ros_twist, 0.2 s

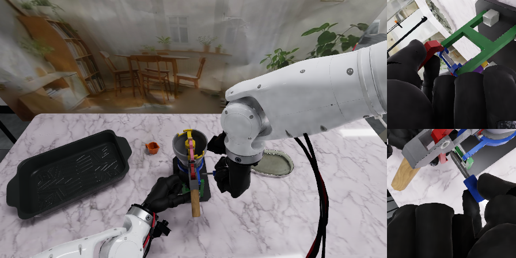R 403 -90 194, 64 31 -71, 71 13 70, 11, tips -11 -137 183, 2 -158 188, -24 -135 99, -2 -129 88, 10 -129 84. L 382 -13 138, 9 -100 -1, 97 9 -23, 7, tips -6 149 192, 4 155 179, -23 135 90, -9 132 79, 7 126 76. Camera 96 -11 705, 68 0 -73, 0 -100 1

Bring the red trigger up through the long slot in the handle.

right_twist: {linear: {x: -0.006, y: 0.030, z: 0.001}, angular: {x: -0.11, y: -0.04, z: 0.00}}
right_gripper: {position: 0.000}
right_thumb: {thumb_x: 0.000, thumb_y: 0.000, thumb_z: 0.000}
right_index: {index_x: 0.000, index_y: 0.000, index_z: 0.000}
right_middle: {middle_x: 0.000, middle_y: 0.000, middle_z: 0.000}
right_ring: {ring_x: 0.000, ring_y: 0.000, ring_z: 0.000}
right_little: {little_x: 0.000, little_y: 0.000, little_z: 0.000}
left_twist: {linear: {x: 0.000, y: 0.001, z: 0.000}, angular: {x: 0.04, y: 0.04, z: 0.04}}
left_gripper: {position: 0.000}
left_thumb: {thumb_x: 0.000, thumb_y: 0.000, thumb_z: 0.000}
left_index: {index_x: 0.000, index_y: 0.000, index_z: 0.000}
left_middle: {middle_x: 0.000, middle_y: 0.000, middle_z: 0.000}
left_ring: {ring_x: 0.000, ring_y: 0.000, ring_z: 0.000}
left_little: {little_x: 0.000, little_y: 0.000, little_z: 0.000}
